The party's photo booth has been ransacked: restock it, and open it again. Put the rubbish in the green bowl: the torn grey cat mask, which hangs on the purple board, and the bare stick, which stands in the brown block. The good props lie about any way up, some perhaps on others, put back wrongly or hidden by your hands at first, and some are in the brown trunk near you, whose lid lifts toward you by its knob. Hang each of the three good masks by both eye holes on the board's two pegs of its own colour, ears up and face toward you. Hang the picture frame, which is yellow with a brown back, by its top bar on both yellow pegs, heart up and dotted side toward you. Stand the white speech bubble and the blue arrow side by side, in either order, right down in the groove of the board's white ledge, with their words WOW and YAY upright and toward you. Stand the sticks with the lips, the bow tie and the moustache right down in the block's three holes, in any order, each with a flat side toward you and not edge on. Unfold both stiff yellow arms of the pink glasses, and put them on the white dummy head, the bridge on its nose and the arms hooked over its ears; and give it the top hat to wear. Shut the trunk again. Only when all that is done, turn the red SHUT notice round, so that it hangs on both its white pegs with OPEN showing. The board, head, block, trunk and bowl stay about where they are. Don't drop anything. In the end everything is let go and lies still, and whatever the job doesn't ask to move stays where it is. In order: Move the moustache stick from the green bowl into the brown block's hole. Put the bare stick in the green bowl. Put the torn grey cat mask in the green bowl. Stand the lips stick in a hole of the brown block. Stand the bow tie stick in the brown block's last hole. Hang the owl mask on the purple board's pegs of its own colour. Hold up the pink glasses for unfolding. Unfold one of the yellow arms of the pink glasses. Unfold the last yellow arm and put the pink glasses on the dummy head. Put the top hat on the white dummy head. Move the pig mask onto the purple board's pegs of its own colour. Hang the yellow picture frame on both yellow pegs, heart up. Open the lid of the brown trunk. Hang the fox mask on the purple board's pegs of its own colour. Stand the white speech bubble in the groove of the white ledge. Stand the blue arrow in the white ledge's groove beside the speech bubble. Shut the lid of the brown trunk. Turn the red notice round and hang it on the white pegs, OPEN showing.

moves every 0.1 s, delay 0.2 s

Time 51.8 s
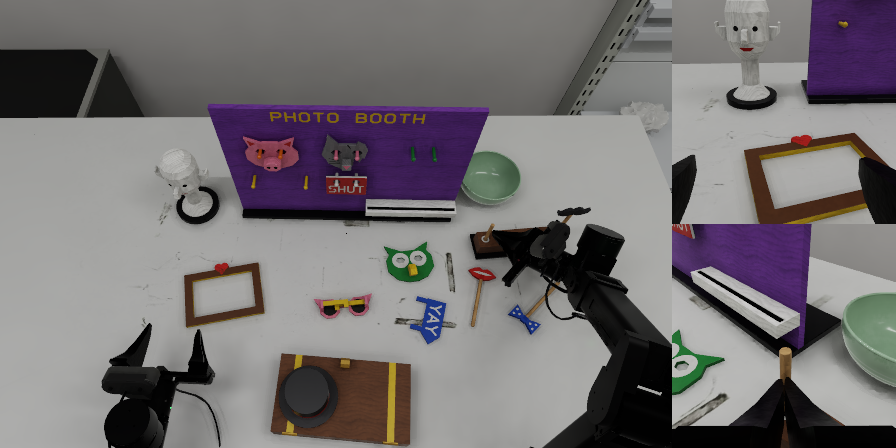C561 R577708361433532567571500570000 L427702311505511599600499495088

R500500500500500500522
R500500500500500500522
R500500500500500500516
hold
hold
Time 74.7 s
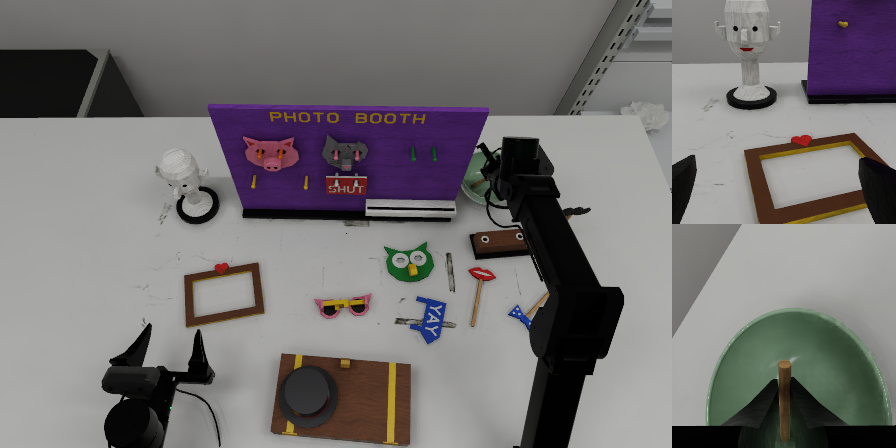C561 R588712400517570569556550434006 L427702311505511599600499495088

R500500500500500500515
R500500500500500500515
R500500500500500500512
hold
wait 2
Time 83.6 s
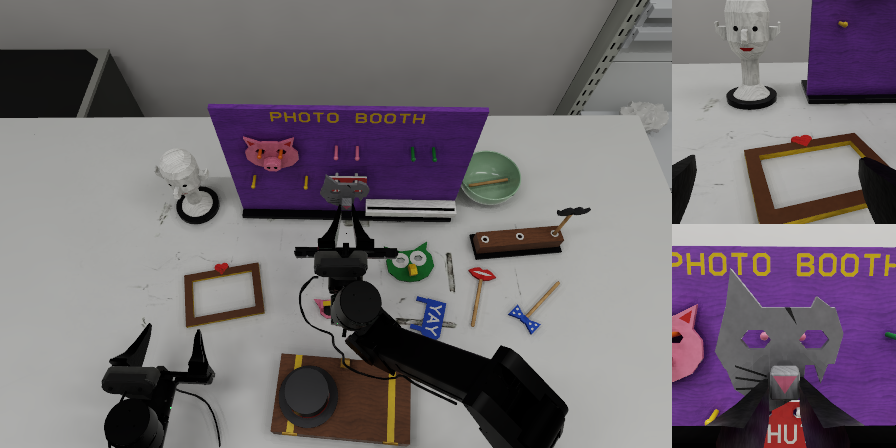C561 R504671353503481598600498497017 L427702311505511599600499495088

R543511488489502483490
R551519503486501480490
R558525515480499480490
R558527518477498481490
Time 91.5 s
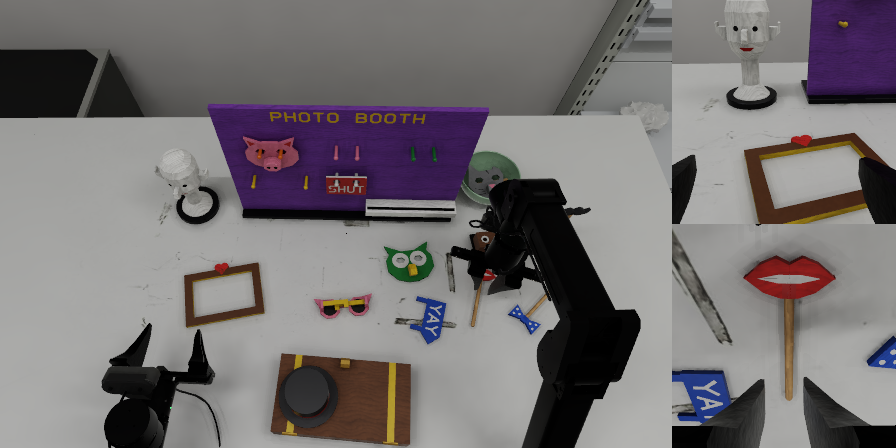C561 R570716332488597477595504469022 L427702311505511599600499495088

R500515494492499499500
R500516494493500499500
R500515494495500499500
R499512495497500500500
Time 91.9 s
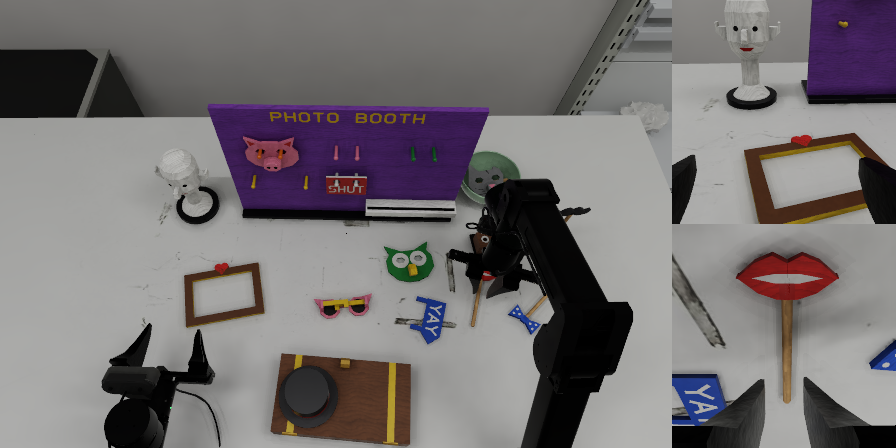C561 R570720331489595471595502469022 L427702311505511599600499495088

R499510497
R499509497
R499510497
R499510497
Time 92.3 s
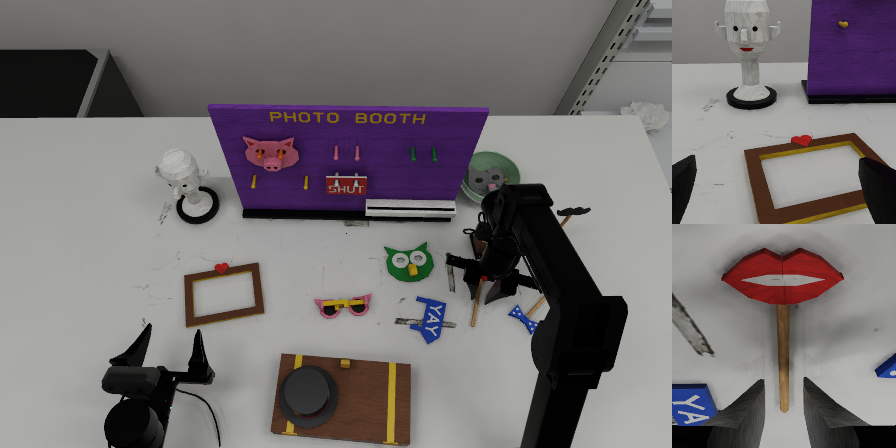C561 R569723329489594467595500469022 L427702311505511599600499495088

R499507498
R499505499
R499503499
R499503499
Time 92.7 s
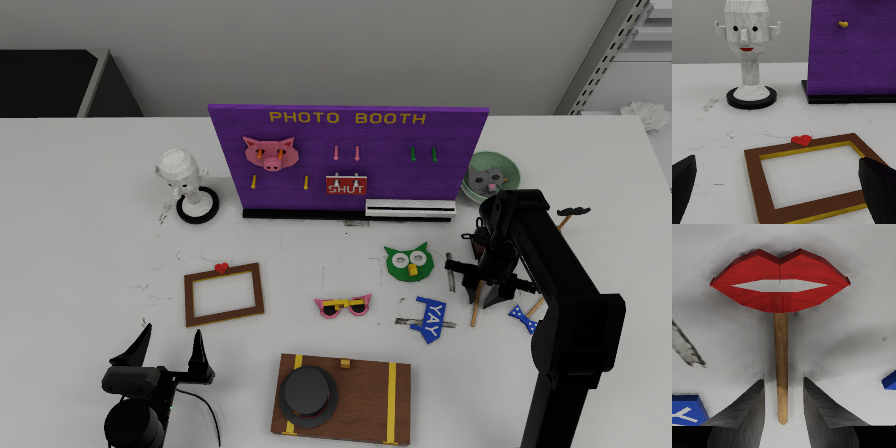C561 R569726328489594467595500469022 L427702311505511599600499495088

R499502499499500500478
R499502500499500500478
R500502499499500500490
R500502499499500500495
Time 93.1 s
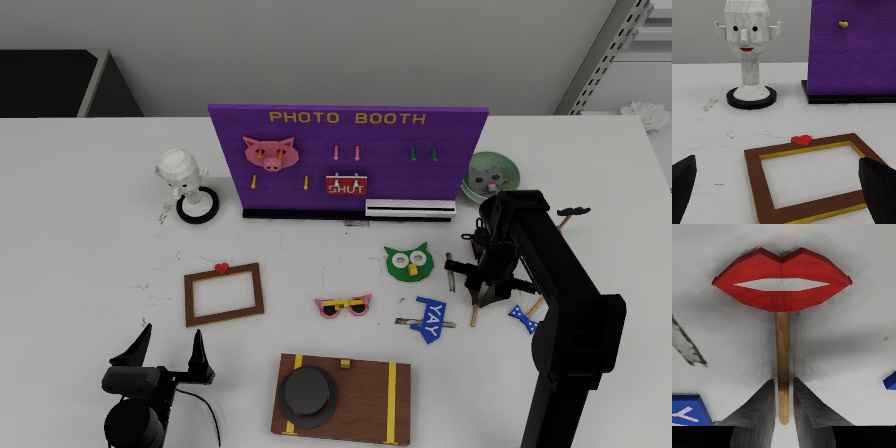C561 R569726328489594467595500469008 L427702311505511599600499495088

R500502499499500500495
R500502499499500500495
R500502499
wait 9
R500498500
R500495500501500500495
R500487500502500500495
R500479500504500500495
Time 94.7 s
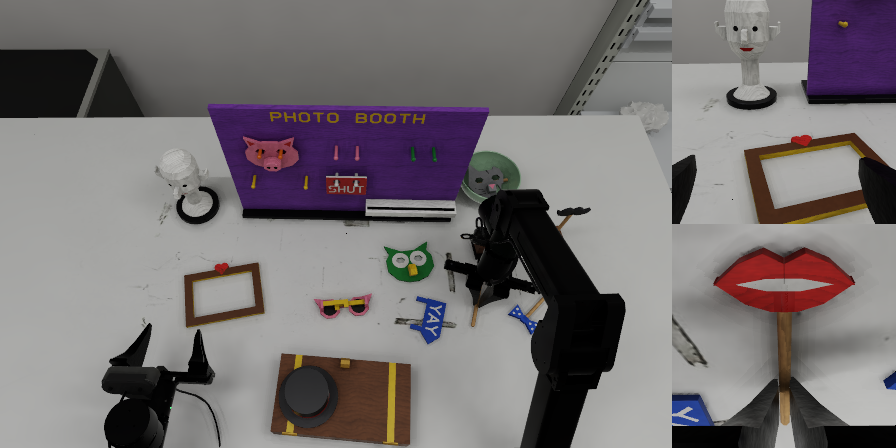C561 R569726328489594466595500469006 L427702311505511599600499495088

R503471505510499502495
R506469510516499503495
R512472519525498505495
R516477525531498506495
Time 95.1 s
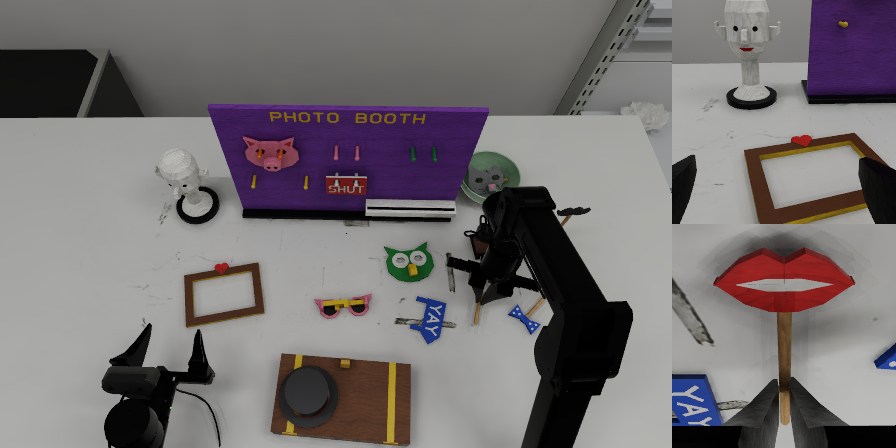C561 R570720328488595472595502469006 L427702311505511599600499495088

R519480532537496505495
R520480536540495504495
R521479538542494501495
R521477540543493499495
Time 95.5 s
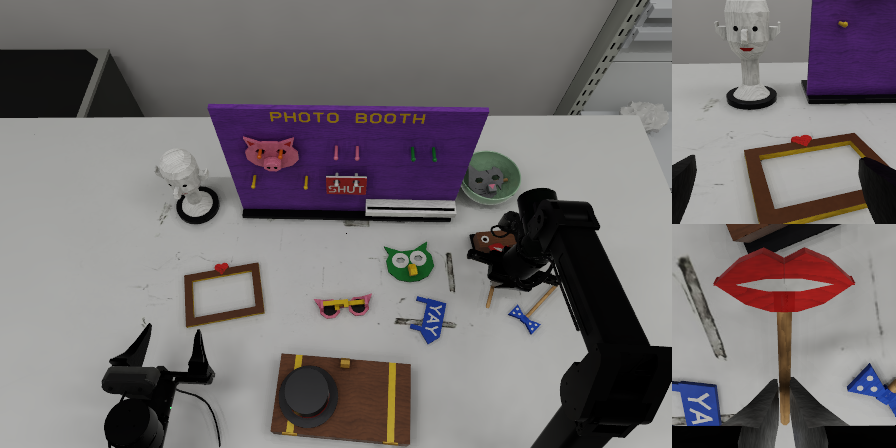C561 R576714335483598506595518474006 L427702311505511599600499495088

R521475540543493496495
R521473540544493494495
R522471539544494491495
R522468538544494489495
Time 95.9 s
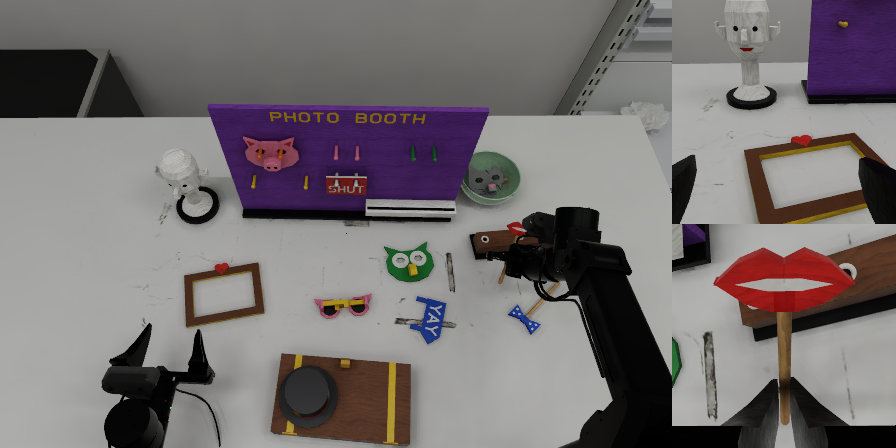C561 R584710346483586549596525490006 L427702311505511599600499495088

R521468536541495486495
R519470534539495485495
R515477526532497487495
R512484520526497490495
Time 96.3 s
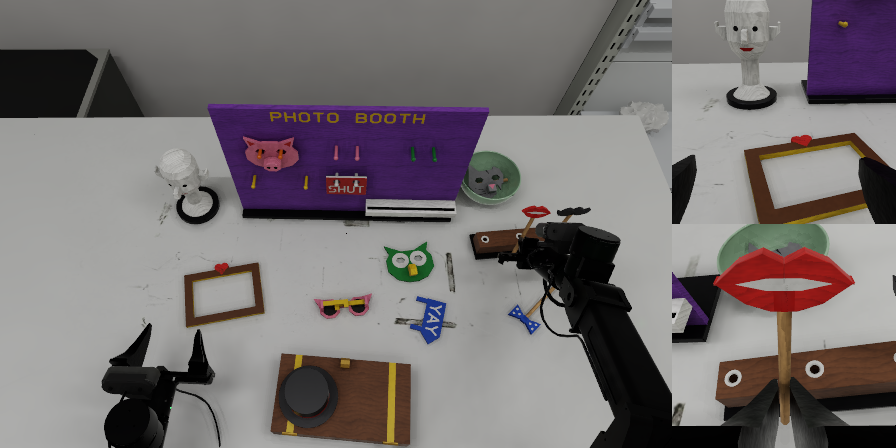C561 R591706357488558581599514505006 L427702311505511599600499495088

R507489512517498493495
R503491507511499496495
R501490504507499498495
R501489503505499498495
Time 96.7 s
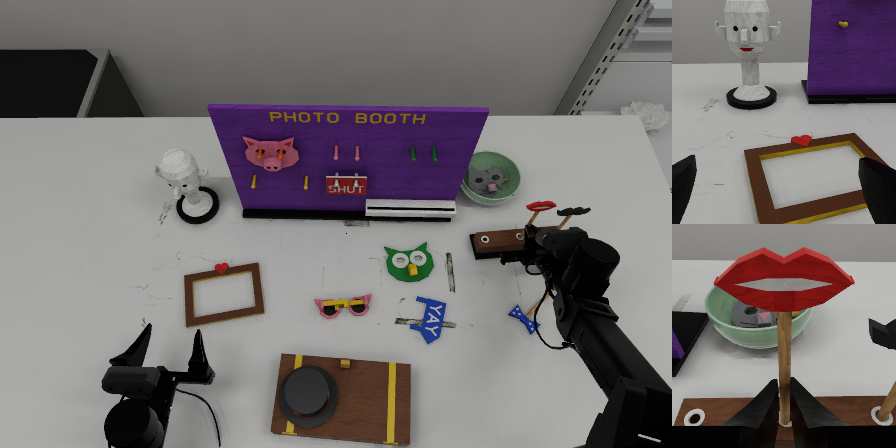C561 R595706363491539592600502509006 L427702311505511599600499495088

R500488502504499498495
R500488501504499498495
R500488502504499499495
R500488502505499499495
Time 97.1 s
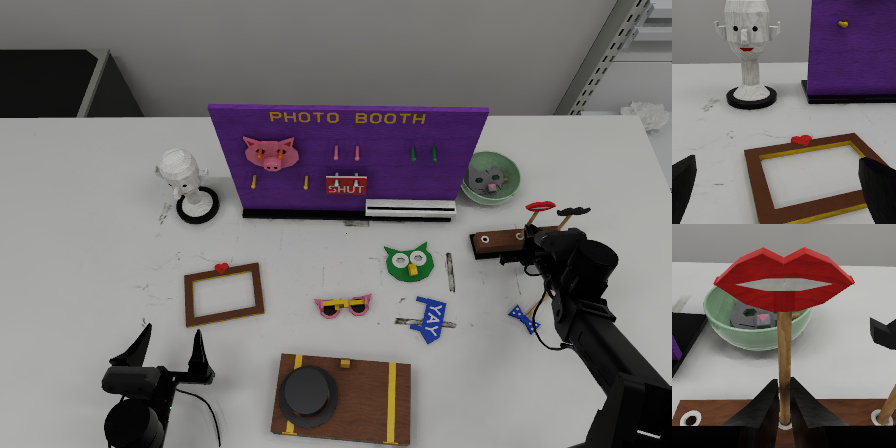C561 R595706363491538592600501509006 L427702311505511599600499495088

R500489502504499499495
R501492501
R501496500
R501498500
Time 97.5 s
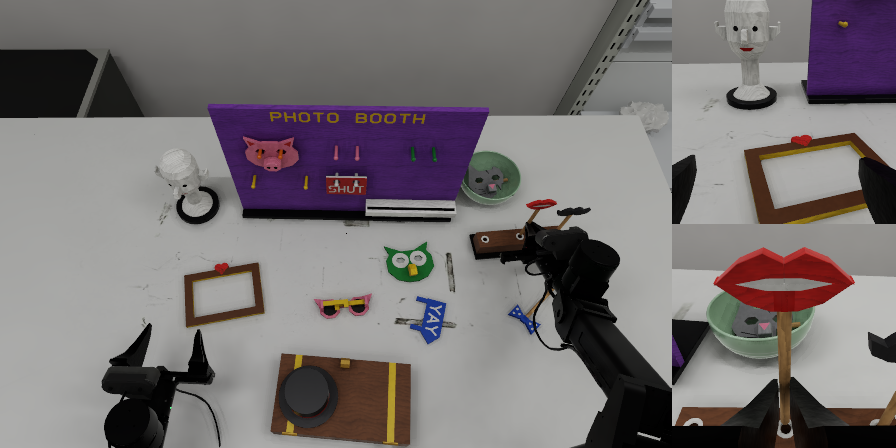C561 R595704364491535593600500510006 L427702311505511599600499495088

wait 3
R500501499
R500502498
R500503498
R499506498
R499508498
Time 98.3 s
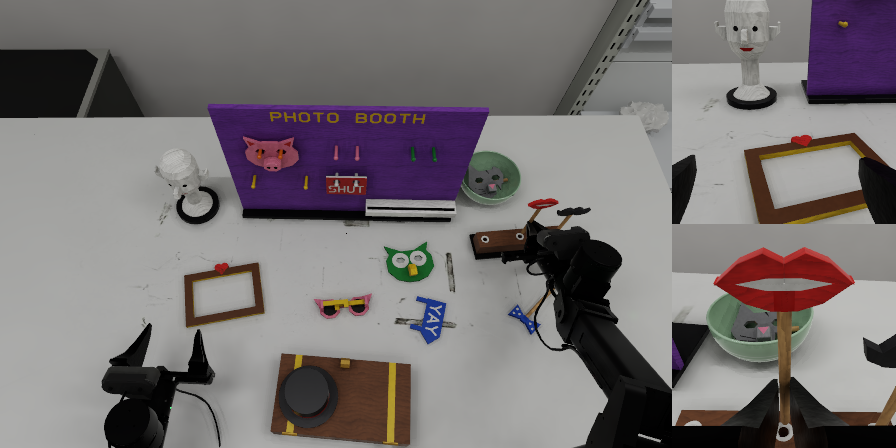C561 R595703364491534594600500510006 L427702311505511599600499495088

R499510498
R499514499
R500515499
R500516499
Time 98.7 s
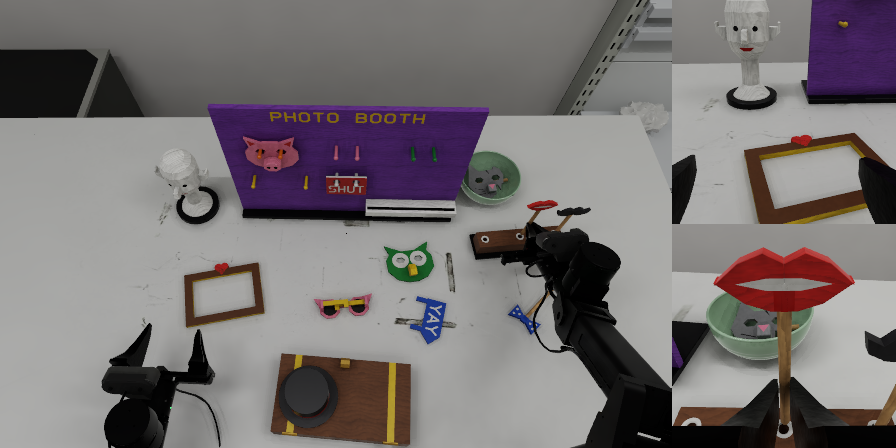C561 R595704364491533594600499510006 L427702311505511599600499495088

R500515499
R500515498
R500516498
R500513498
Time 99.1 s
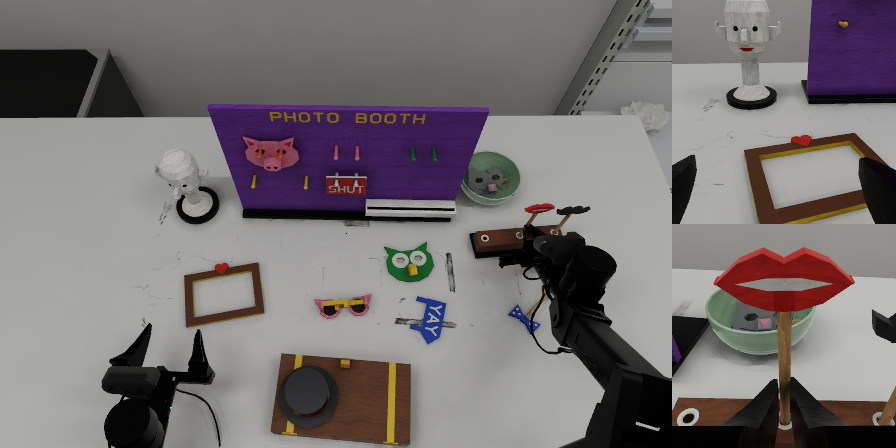C561 R595707364490532594599499511006 L427702311505511599600499495088

R500514498
R500512498
R500511498
R500509498
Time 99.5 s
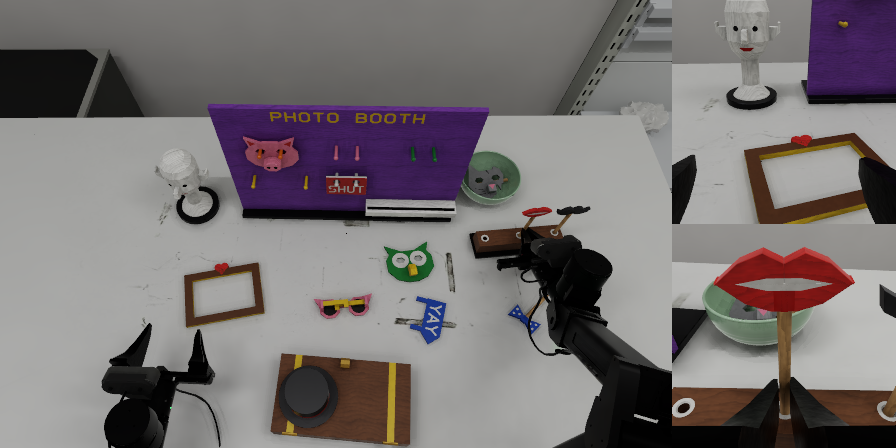C561 R595711364490533594599499511006 L427702311505511599600499495088

R500508498
R500507498
R500506498
R501506498
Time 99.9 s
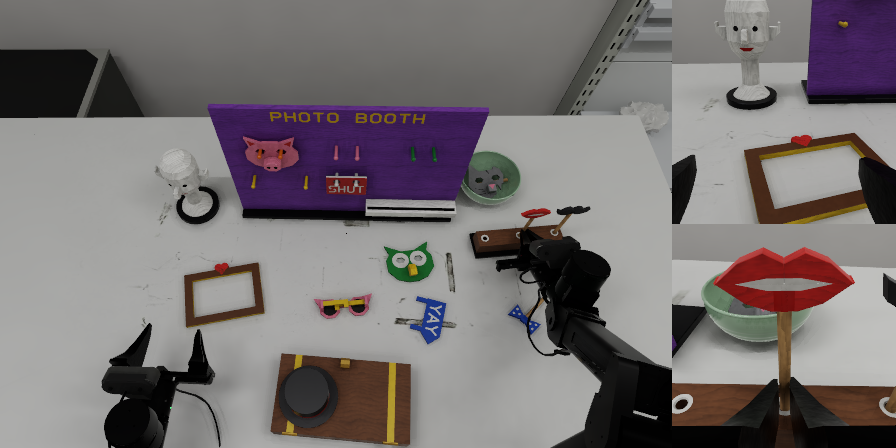C561 R595712364490533594599499511006 L427702311505511599600499495088

R500506498
R500505498
R500505498
R500504498
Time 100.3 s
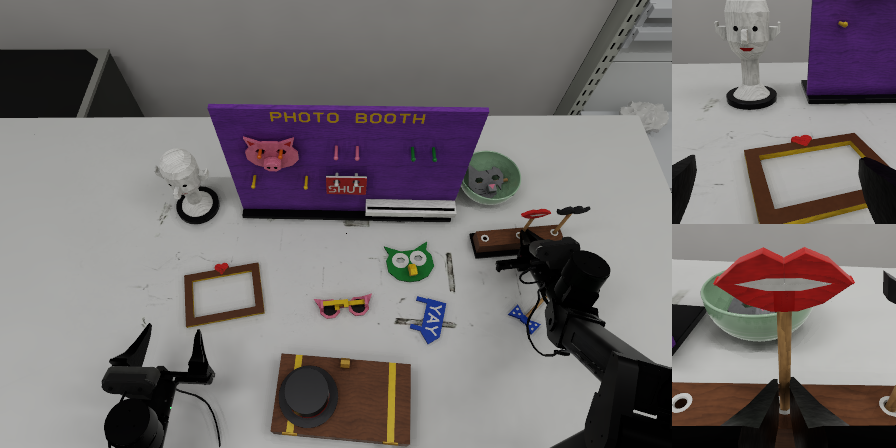C561 R595712364490533594599499510006 L427702311505511599600499495088

R500503498
R500502499
hold
hold
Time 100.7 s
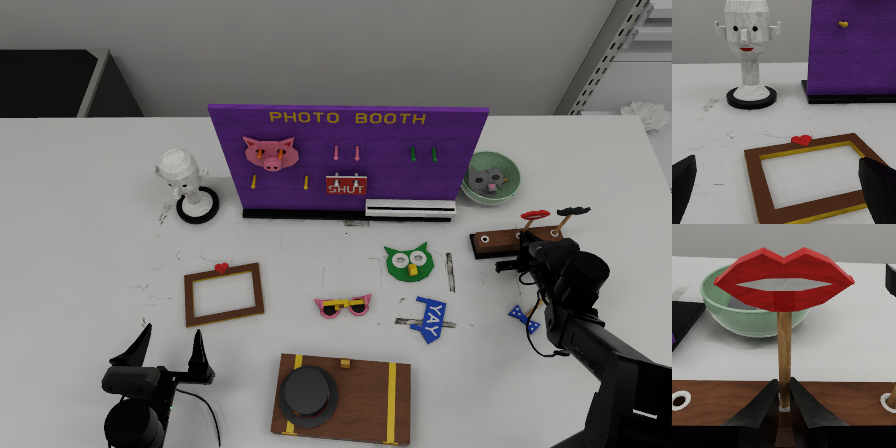C561 R595713363491534594599500510006 L427702311505511599600499495088

hold
R500500500499499500514
R500500500499499500513
R500500500500500500510
R500494503503499499500
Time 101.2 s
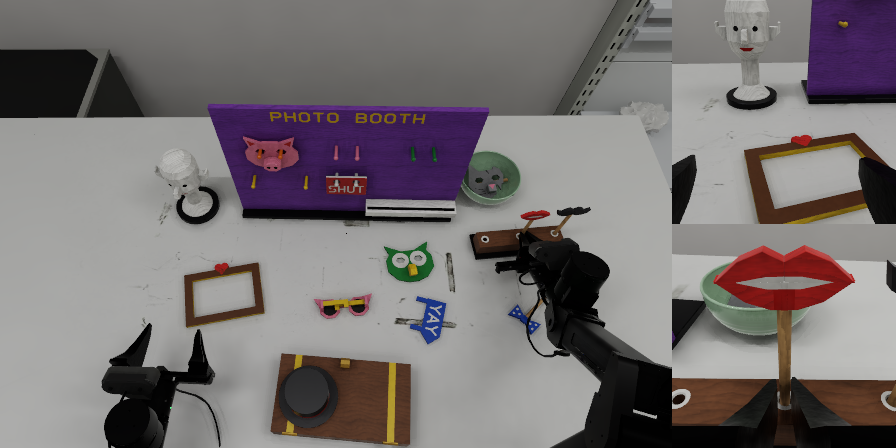C561 R595714363490536593599500510012 L427702311505511599600499495088

R500494503503499499500
R499496502
R500497501
R500497501
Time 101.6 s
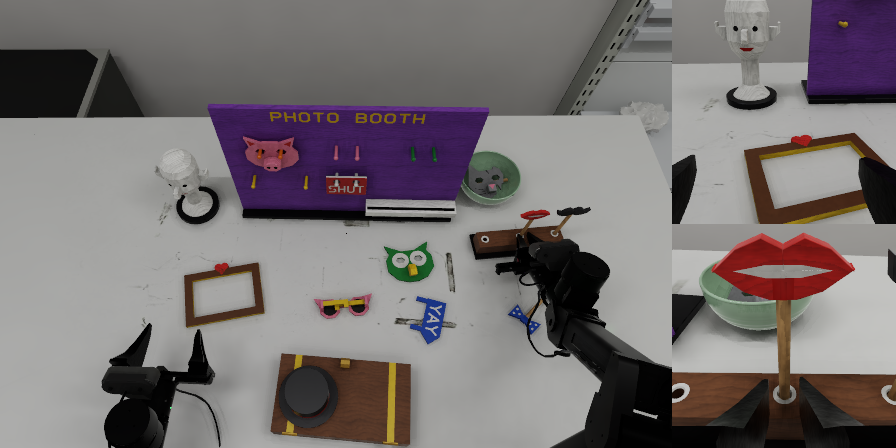C561 R595714363490536593599500511017 L427702311505511599600499495088

R500498501
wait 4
R500498496500501500505
R501497492500501500505
R502495482499500498500
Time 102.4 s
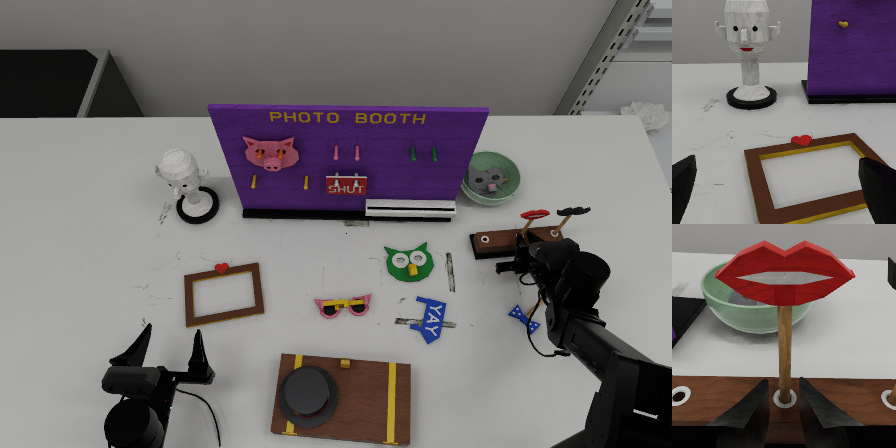C561 R595714363490535593599500511017 L427702311505511599600499495088

R504496474497499496500
R503499471492496484500
R503503471488493474500
R504509473482488462500
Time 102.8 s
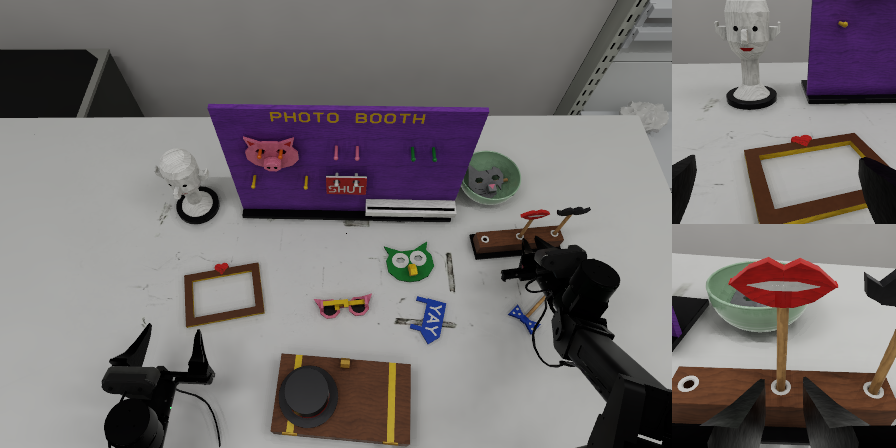C561 R596710357491535593599494512022 L427702311505511599600499495088

R507512476479484454500
R506511478477478451500
R504512478475473451500
R504511477473469454500
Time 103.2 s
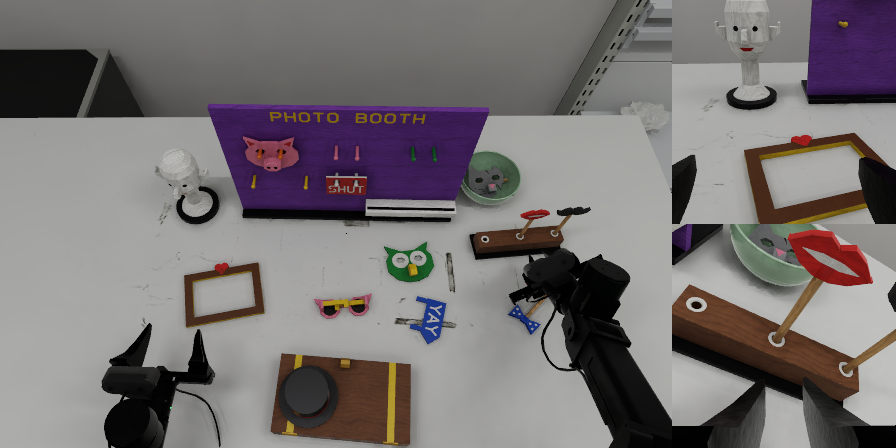C561 R598710349498555584583455532022 L427702311505511599600499495088

R504510477472467456500
R503511477471464459500
R503511477470462462500
R503510477469460465500
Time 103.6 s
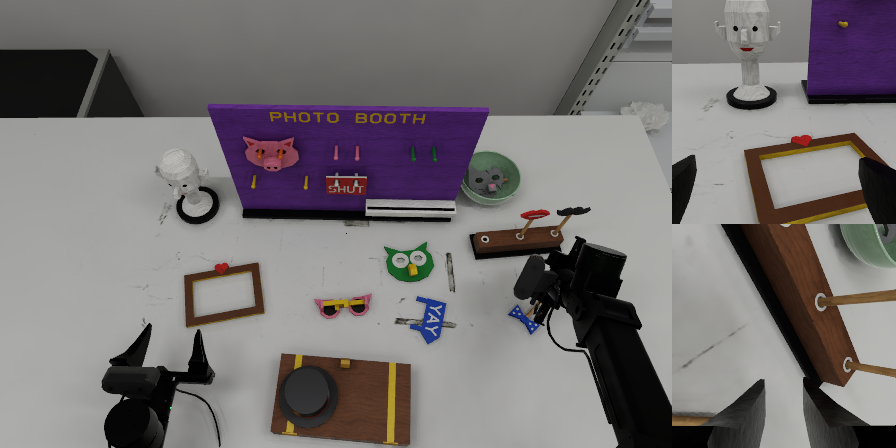C561 R600712342508576564530437572022 L427702311505511599600499495088

R503509477469458467500
R503508477469459472500
R502507479470461476500
R501506483477471483500
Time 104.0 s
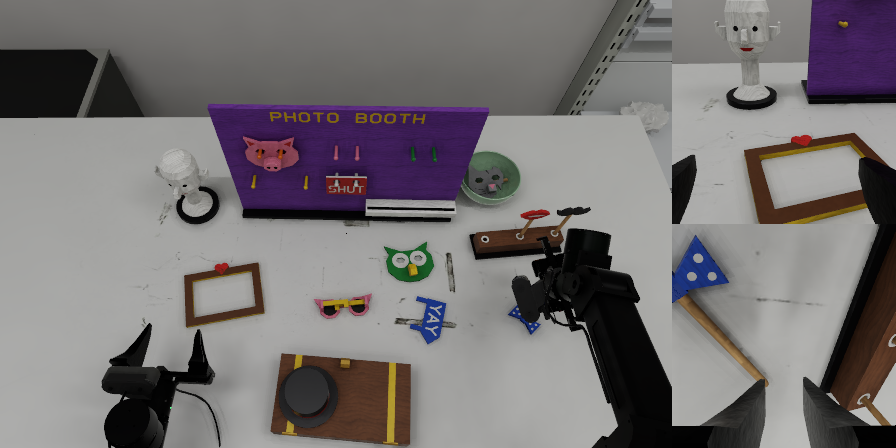C561 R602714336518590540467467588022 L427702311505511599600499495088

R500505485483480489500
R500503490490490495500
R500502493494495498500
R499502494496498499500
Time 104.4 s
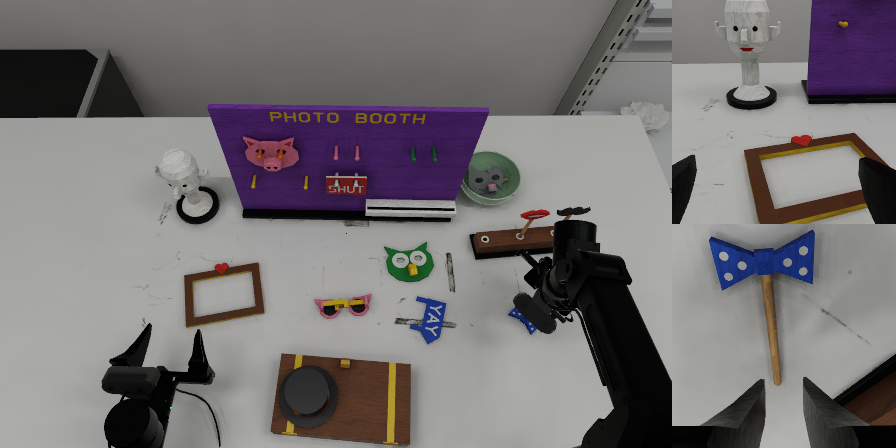C561 R603716333525593527435495576022 L427702311505511599600499495088

R499501494
R499501494
R499501495
R499501496
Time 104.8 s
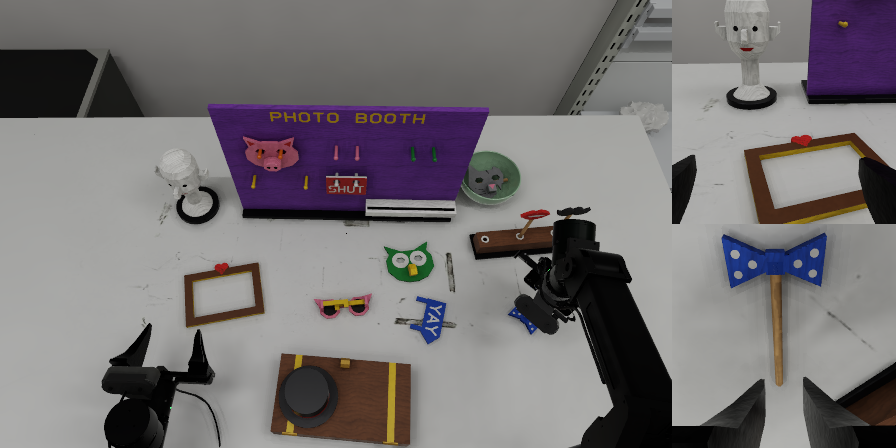C561 R603716332525593525433498574022 L427702311505511599600499495088

R499501498
hold
hold
hold
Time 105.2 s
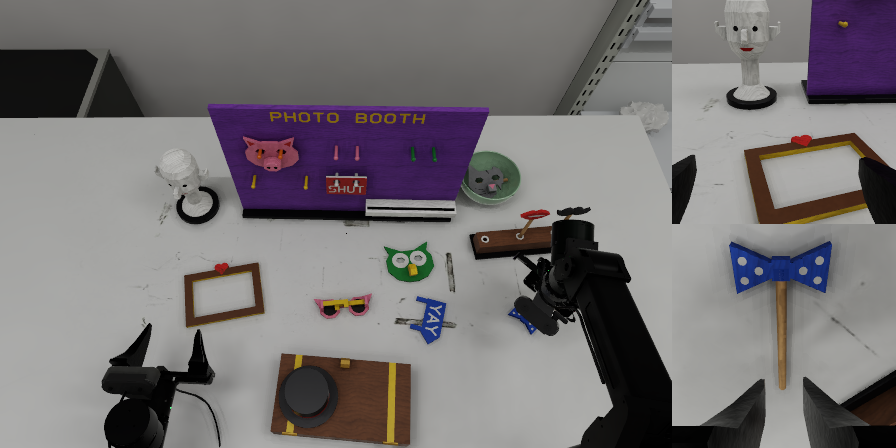C561 R603716331525594524433499574022 L427702311505511599600499495088

hold
R501503500
R502506501
R504512502
R505516502
R505517502
R504514503
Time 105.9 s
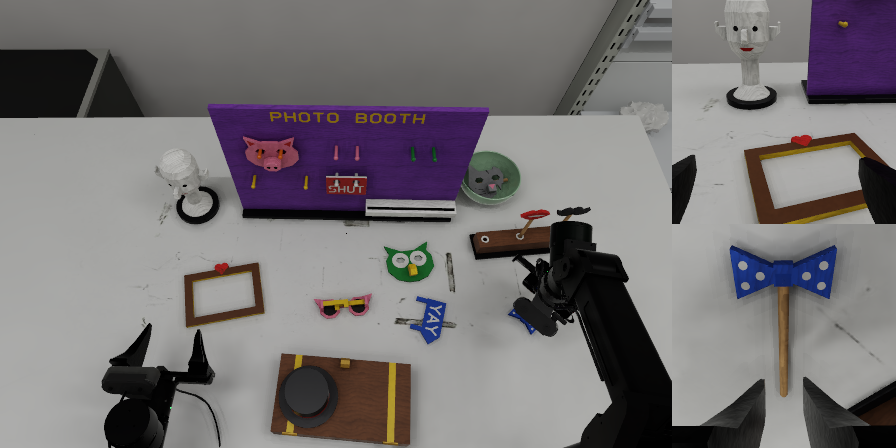C561 R603718331525594522433500574022 L427702311505511599600499495088

R504512502500501501500
R503509502
R502508501
R502508501
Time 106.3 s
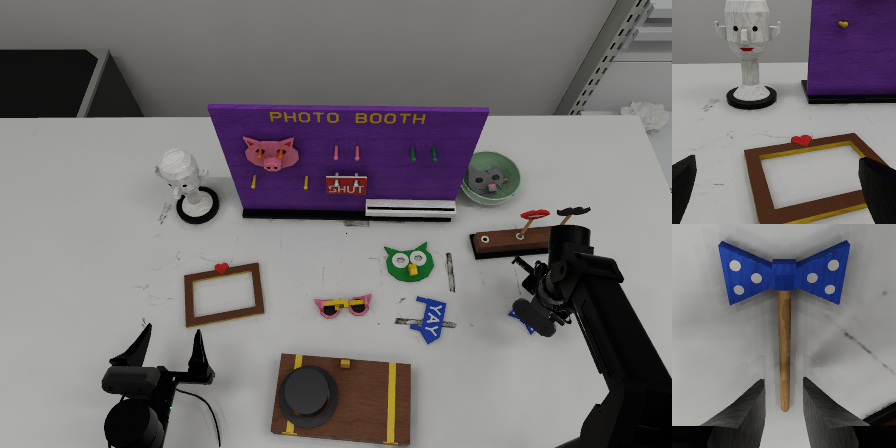C561 R605723333526594523433500574022 L427702311505511599600499495088

R502509500
R502509500
R501507500
R501505500
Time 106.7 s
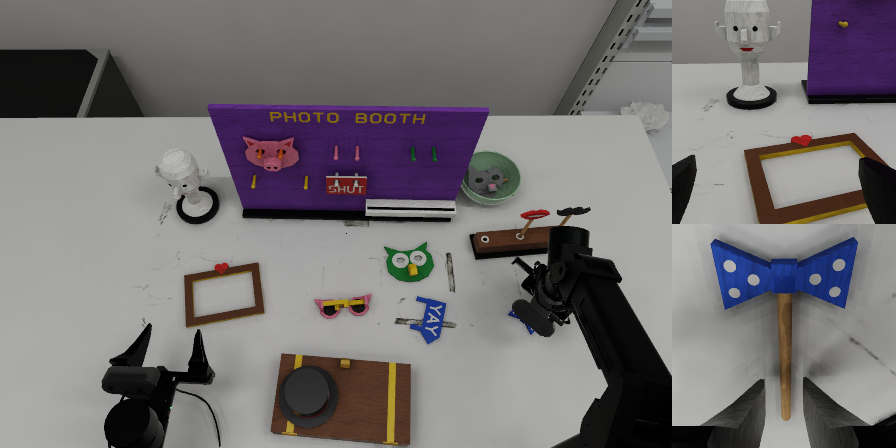C561 R606725333526594522434500575022 L427702311505511599600499495088

R500504500
R500504499499500501478
R500504499499500501478
R499504499499500501489
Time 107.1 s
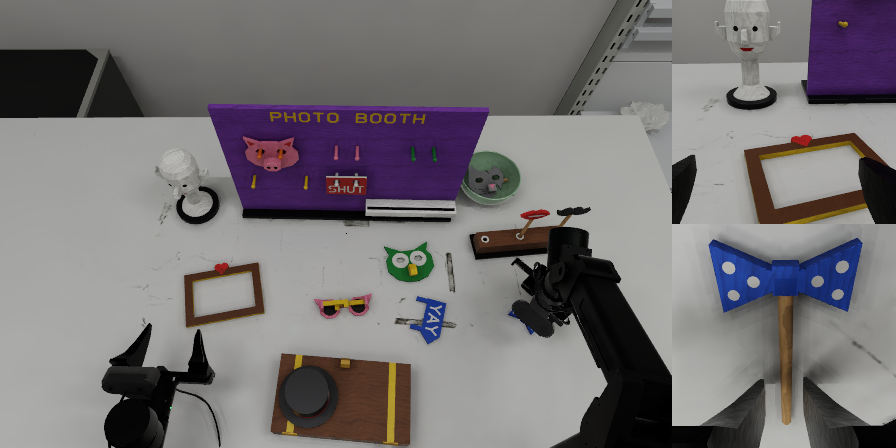C561 R606726333526594522434501575017 L427702311505511599600499495088

R499503500500500501495
R499503500500500501495
R499503499500500501495
R499503499
R499503499
R499503499
R499503499
R499503499
R499503499
R499503499
R499503499
R499503499
R499503499
R499503499
R499503499
R499503499
R499500499
R499497499
R499488499
R499480500
R498473503505506502495
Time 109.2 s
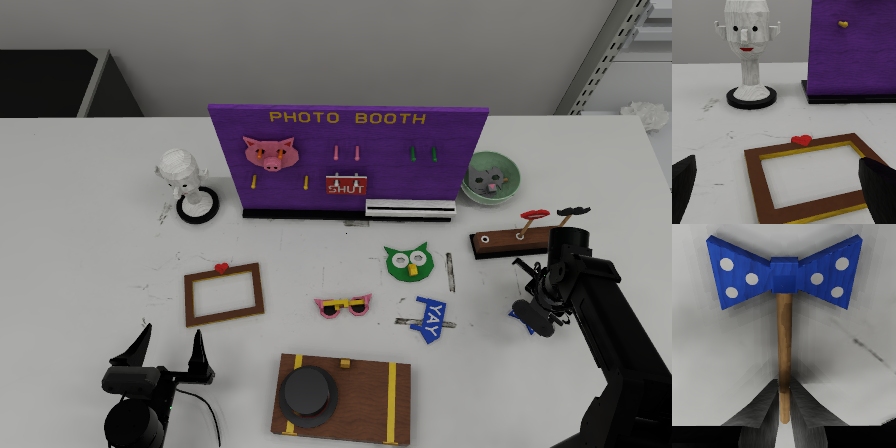C561 R606726333526594522434500575006 L427702311505511599600499495088

R496471505509511504495
R490473511517522509495
R486476515523529513495
R482479520529536519495
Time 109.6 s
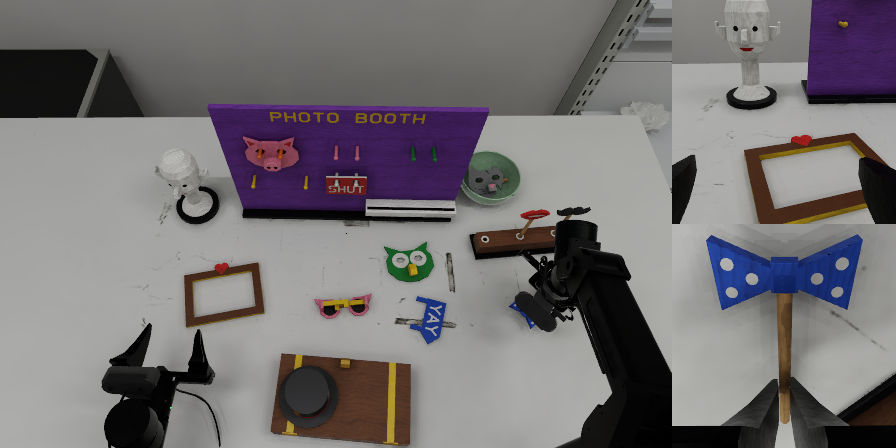C561 R605719334523594526441493580006 L427702311505511599600499495088

R481481522531539523495
R480481524531539528495
R480480525531539531495
R480479525530537534495
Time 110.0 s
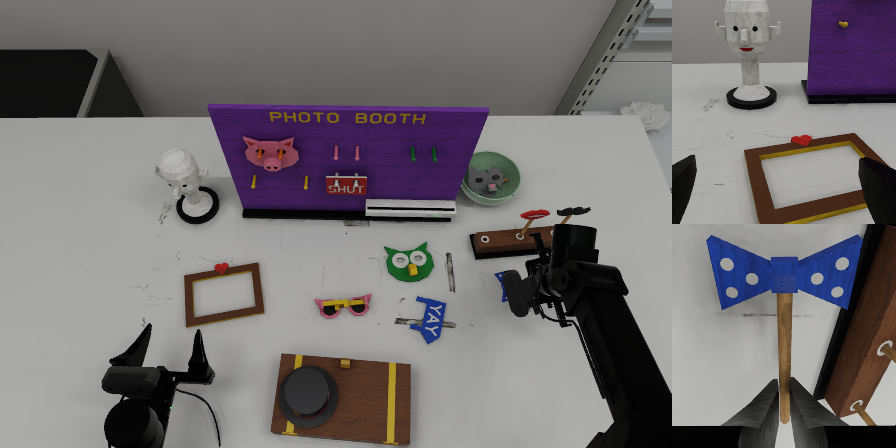C561 R598714340517587545484457589006 L427702311505511599600499495088

R479478525530535537495
R479476526529532540495
R479475526528530543495
R479474526527527546495
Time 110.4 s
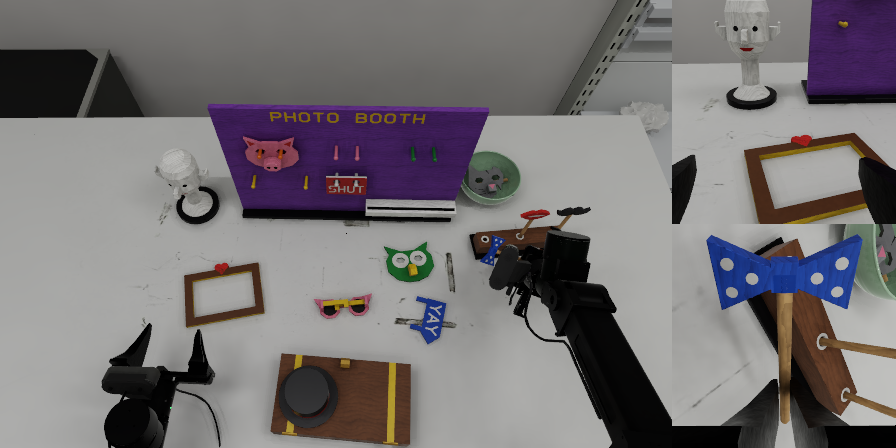C561 R590710347509574566542437565006 L427702311505511599600499495088

R479473526526525547495
R480475525523521547495
R480477524521517546495
R485486519517512536495
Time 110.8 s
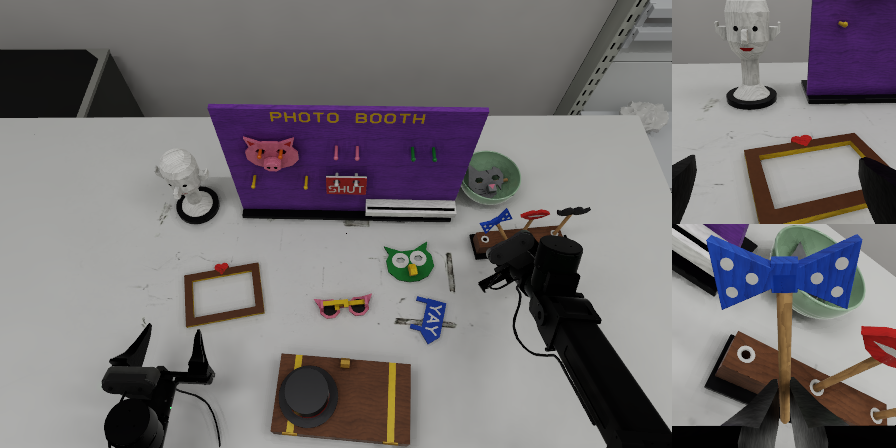C561 R582705355499555583587460528006 L427702311505511599600499495088

R489490515514509528495
R495494509509505516495
R498495506506503507495
R500493504505502502495
